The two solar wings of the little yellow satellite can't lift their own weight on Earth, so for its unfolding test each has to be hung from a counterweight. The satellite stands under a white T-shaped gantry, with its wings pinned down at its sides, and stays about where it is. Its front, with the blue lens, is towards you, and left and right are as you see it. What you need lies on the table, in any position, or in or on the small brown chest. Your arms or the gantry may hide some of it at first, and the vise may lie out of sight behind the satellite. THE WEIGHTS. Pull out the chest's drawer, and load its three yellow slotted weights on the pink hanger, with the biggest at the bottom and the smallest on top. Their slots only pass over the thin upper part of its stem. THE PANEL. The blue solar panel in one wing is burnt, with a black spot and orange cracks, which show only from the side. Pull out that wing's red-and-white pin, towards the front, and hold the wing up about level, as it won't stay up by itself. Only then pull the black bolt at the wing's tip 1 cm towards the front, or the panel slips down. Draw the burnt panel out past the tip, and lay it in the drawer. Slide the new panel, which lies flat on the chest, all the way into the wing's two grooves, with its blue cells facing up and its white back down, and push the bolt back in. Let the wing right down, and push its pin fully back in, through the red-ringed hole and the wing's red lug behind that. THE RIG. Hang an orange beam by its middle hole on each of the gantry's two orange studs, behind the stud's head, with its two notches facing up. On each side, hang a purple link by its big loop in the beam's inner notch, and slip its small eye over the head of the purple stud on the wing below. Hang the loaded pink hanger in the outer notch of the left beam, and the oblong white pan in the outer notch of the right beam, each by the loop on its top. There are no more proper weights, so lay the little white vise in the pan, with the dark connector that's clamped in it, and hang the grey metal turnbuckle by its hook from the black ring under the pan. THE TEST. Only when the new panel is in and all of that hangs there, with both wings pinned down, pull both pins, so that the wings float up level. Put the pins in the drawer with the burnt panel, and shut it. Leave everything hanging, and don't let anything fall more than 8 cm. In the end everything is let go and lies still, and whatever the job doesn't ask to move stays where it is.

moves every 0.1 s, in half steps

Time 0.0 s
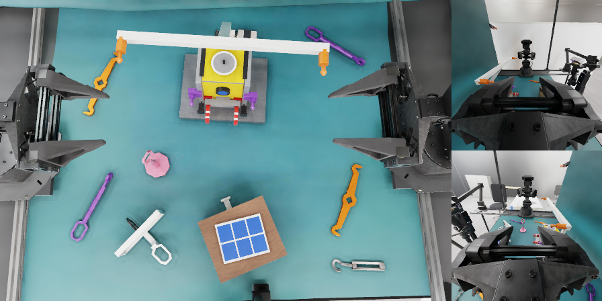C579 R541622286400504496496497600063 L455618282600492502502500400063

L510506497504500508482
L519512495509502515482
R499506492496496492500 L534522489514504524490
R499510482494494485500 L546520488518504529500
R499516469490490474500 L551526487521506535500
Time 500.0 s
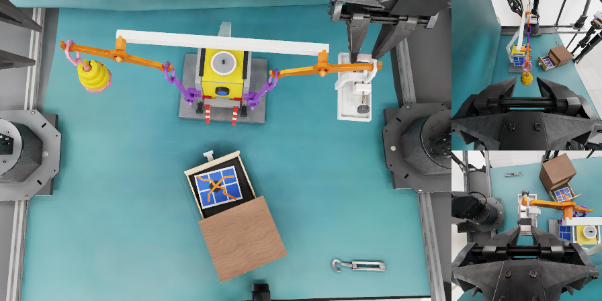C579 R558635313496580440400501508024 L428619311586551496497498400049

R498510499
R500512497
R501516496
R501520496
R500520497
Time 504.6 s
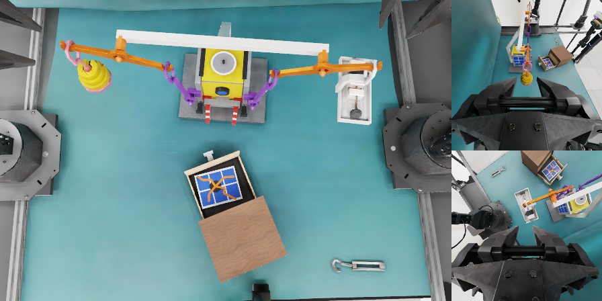C579 R563615315485592463413506549035 L428619311586551496497498400049

R504446447519532505500
R495452435513526506500
R491460434509522507500
R488478429503516502500
R484494426497514498500
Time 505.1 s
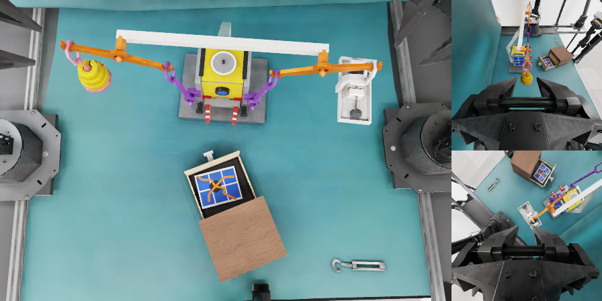C579 R562606302478594473424501565035 L428619311586551496497498400049

R483506422491510493500
R488510447492506494500
R490524448492506488500
R488538444491508483500
R484546431490506477500
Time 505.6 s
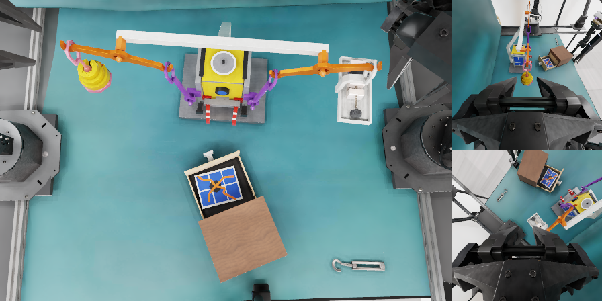C579 R558609287485593468430513570035 L428619311586551496497498400049

R488536454494504482500
R490542458495506481500
R490550454496510476500
R491556444497508475500
R493560441501508473500
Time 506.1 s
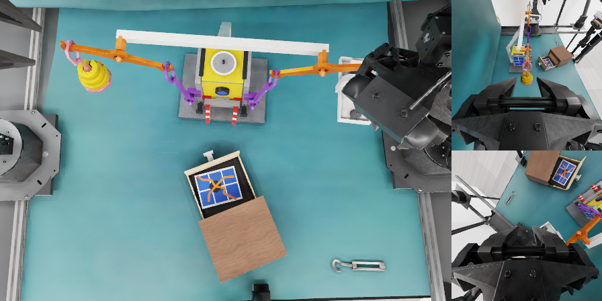C579 R556617276497593465436526573035 L428619311586551496497498400049

R496564443502510471500
R498562448504510473500
R503564448507510475500
R504568447510512475500
R504564450509512476500
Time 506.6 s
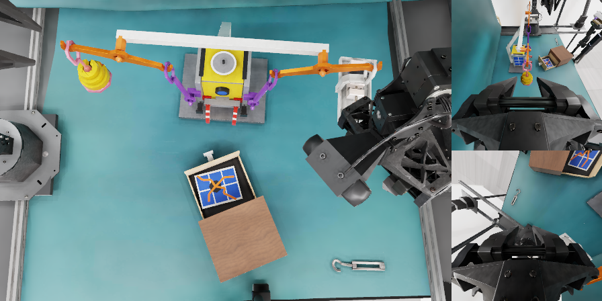C579 R556630262515593468452536580035 L428619311586551496497498400049

R507566452512512479500
R510568455515512478500
R512570453516512480500
R515570453518512481500
R518572455518514484500
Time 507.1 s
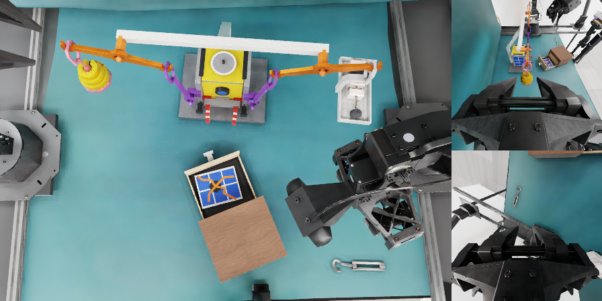C579 R559644251528593475467533588035 L428619311586551496497498400049

R519572454520514485500
R522572456520514488500
R524572457522514489500
R524572457520516491500
R517552472515510494500
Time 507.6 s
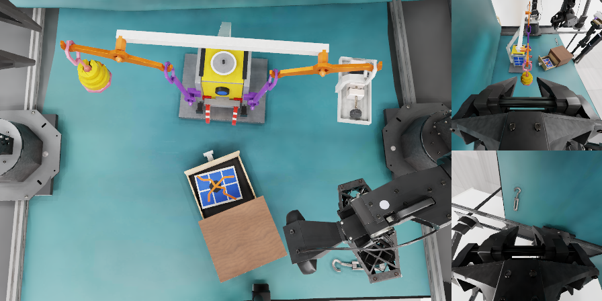C579 R563657242534593485480523595035 L428619311586551496497498400049

R519550477515510497500
R521558473517512498500
R529568464520514498500
R521548473514508498500
R520548478514508501500
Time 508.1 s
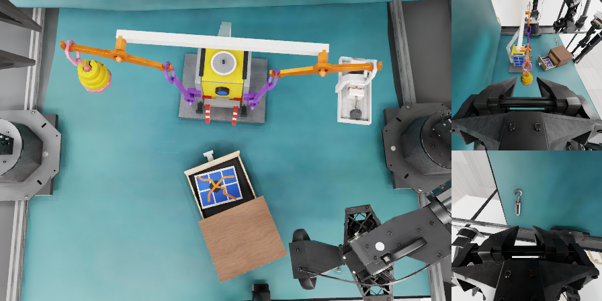C579 R567669233536593493491511599035 L428619311586551496497498400049

R522550479516512502500
R526552477516510502500
R523546480512506502500
R513530493508504503500
R511526496508504503500
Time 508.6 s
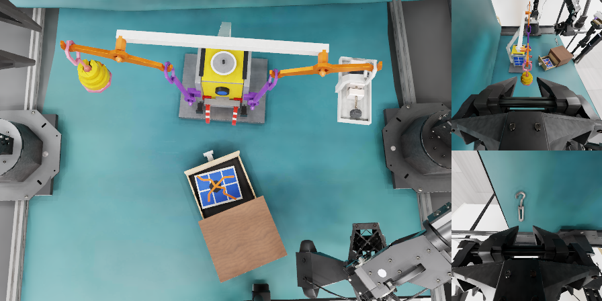C579 R571677228535594498498503600035 L428619311586551496497498400049

R510524497508504503500
R511524499506504502500
R510520500505504504500
R509518502505504504500
R510518500
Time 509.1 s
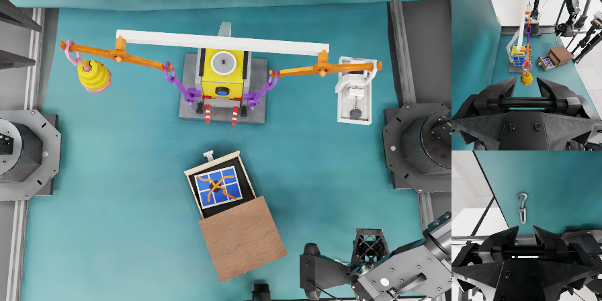C579 R573680226534594500502500600035 L428619311586551496497498400049

R508518499506502502500
R509516502
R503510505
R502504507
R499504507
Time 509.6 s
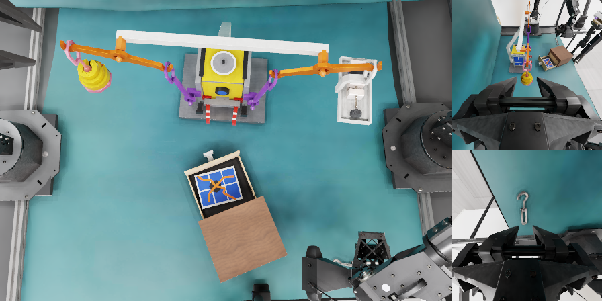C579 R574682225534594501503498600035 L428619311586551496497498400049

R499504507
R498504509
R498502509
R501502508
R501502508
R498502509
R501502508
R501502508
R498502509
R498502509
R501502508
R498502509
R501502508
R498502509
R501502508
R501502508
R499502507
R498502509
R499502507
R501502508
R498502509
R501502508
R499508507500498503505
R498514506500500503505
R498518506
R501520508499498502500
R502520507
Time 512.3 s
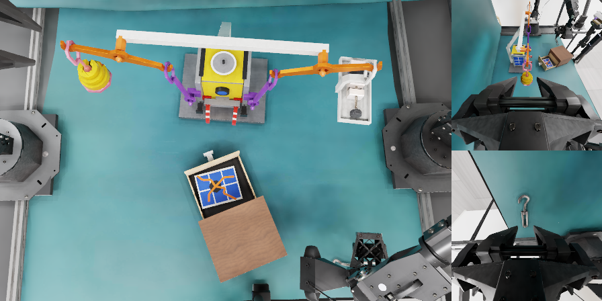C579 R573685224533594501504498600039 L428619311586551496497498400049

R501520506
R499522507
R500516510
R500514510
R501516508
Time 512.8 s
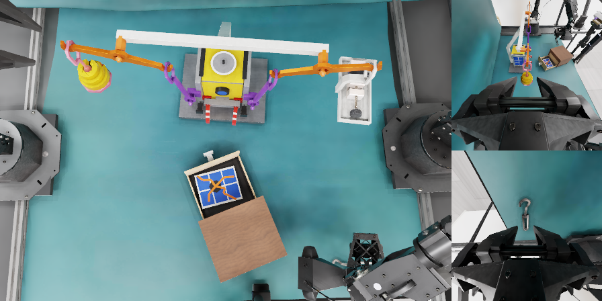C579 R573688224533594500504499600039 L428619311586551496497498400049

R500520510500498500500
R501520508
R501514508
R500514510
R500518510
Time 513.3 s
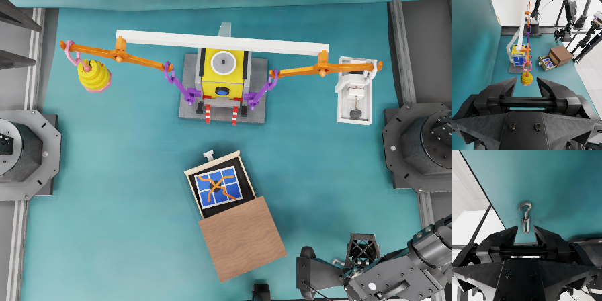C579 R573691223533594500504499600039 L428619311586551496497498400049

R501516511
R501518511
R500518513
R500516510
R501516511
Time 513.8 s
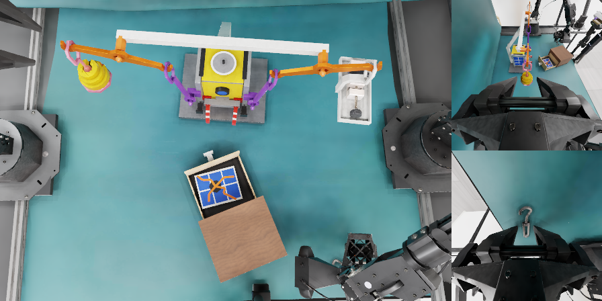C579 R573694223533594500504499600039 L428619311586551496497498400049

R501516511
R501518511
R500500500500500500500
R500500500
R499500502
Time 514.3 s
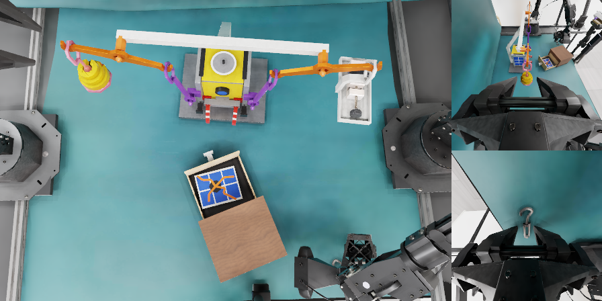C579 R573695223534594500504499600039 L428619311586551496497498400049

hold
hold
hold
R498500503500498503469
R498500503499498502469
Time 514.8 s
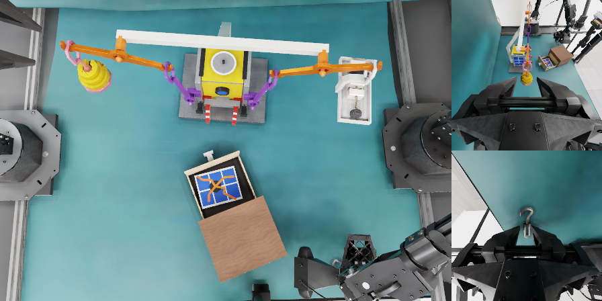C579 R573695223534594500504499600027 L428619311586551496497498400049

R498500503499500502481
R498500503499500502492
R499500504500498503492
R499498502499500502492
hold
R498498503
R499500504
R499498504
R499500504
R499500504
R498498503
R499500504
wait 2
R499500504
R496472502498500503490
R493444499496500505490
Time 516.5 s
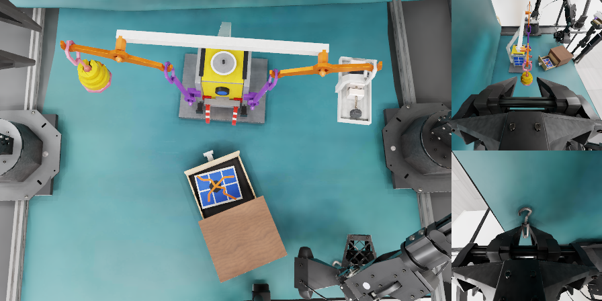C579 R573693223534594500504499600017 L428619311586551496497498400049

R497430520486496504490
R496428540475492503490
R501432560463490504490
R505436571459492506490
R509440569460492512490
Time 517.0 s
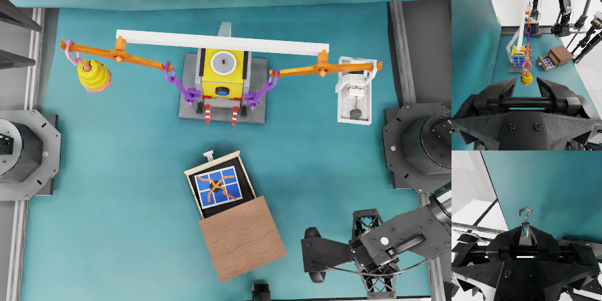C579 R574679232532593481495521598017 L428619311586551496497498400049

R510446564462492516490
R511452557463494521490
R510458554463494524490
R510464552468494528490
R509468550471496530490
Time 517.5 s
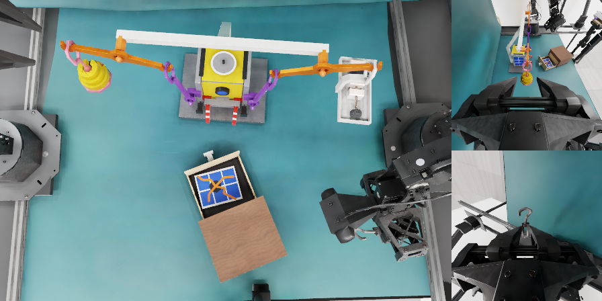C579 R576669243517589458481545587017 L428619311586551496497498400049

R507472546474496536490
R505478545477498535490
R503482541480500538490
R500486541485502539490
R497490539488502541490
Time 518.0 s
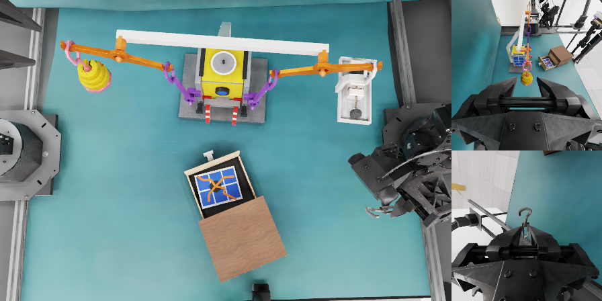C579 R576663253492583445463549579017 L428619311586551496497498400049

R493494541490504541490
R486498543496508540490
R482502545499512540490
R476506553503516538490
R471510559505522535490
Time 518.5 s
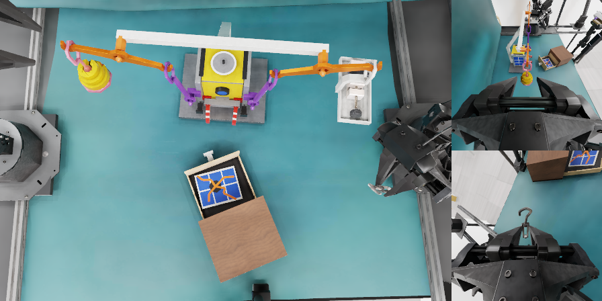C579 R573661263462575446453534581017 L428619311586551496497498400049

R468516569508528529490
R467520574509532527490
R476516553505524517490
R479518555507522511490
R480518561511520512490
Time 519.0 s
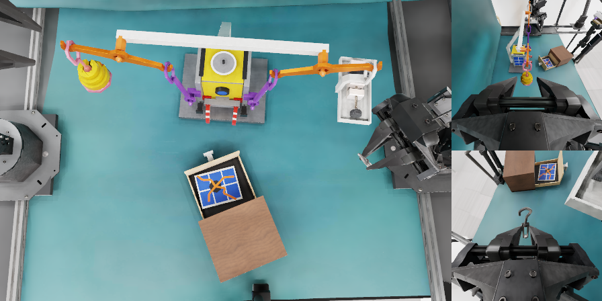C579 R567664277441570461462518591017 L428619311586551496497498400049

R479520568513524510490
R487524571511522506490
R494528575513520503490
R495530583514522501490
R498522557507516501490
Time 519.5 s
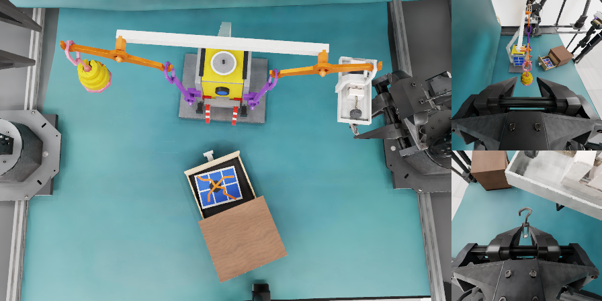C579 R565668293432571480475503597017 L428619311586551496497498400049

R499520556503516500490
R502520565499518502490
R502522581498524503490
R500514564498520503490
R488494554490512515490
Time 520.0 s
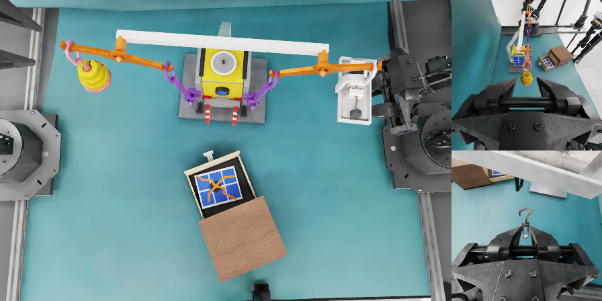C579 R565672306429570489485501599017 L428619311586551496497498400049

R473476553485504529490
R470464545482498539490
R468454528485492542490
R470452509489486543490
R473452502493484541490
